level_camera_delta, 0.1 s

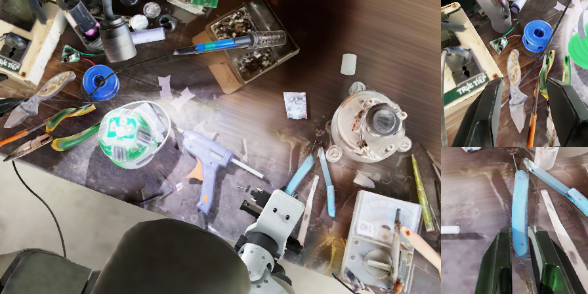R 106 1007 77, 41 56 71, 86 1 -51, 12. L -305 901 220, 62 68 39, 57 -6 -82, 37. Camera 1017, 0 99 15, 100 0 0

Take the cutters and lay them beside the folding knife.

R501489500500500500488 L506499498500504500499
